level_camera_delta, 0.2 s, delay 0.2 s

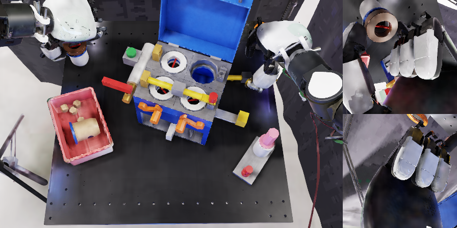R 186 653 397, -60 79 9, -5 8 -100, 55, tips 30 111 74, 32 30 80, 25 75 6, 39 75 -6, 52 74 -22. L -202 641 446, 0 100 -1, 81 1 58, 48, tips 22 -104 71, 21 -31 74, 23 -72 9, 39 -70 -3, 56 -67 -12. Camera 721, 1 92 40, 100 -1 0

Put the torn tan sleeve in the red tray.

R500506505500501500506t500499500i500500500 L500500500500500500452t500500500
